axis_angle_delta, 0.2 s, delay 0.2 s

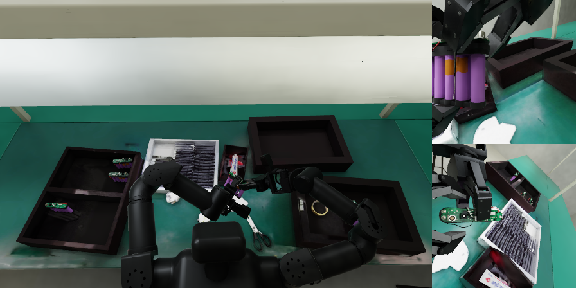R 400 -136 288, 20 78 -60, 63 -57 -53, 56. L 423 -98 253, 74 -42 -52, -39 36 -85, 94. Camera -94 1 1337, 57 0 -82, -1 -100 0

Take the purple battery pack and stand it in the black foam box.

right position: 0.0 0.0 0.0; gripper: 5.2
left position: -0.1 -0.2 0.2; rotation: -0.82 0.57 -0.06 0.3; gripper: 8.1
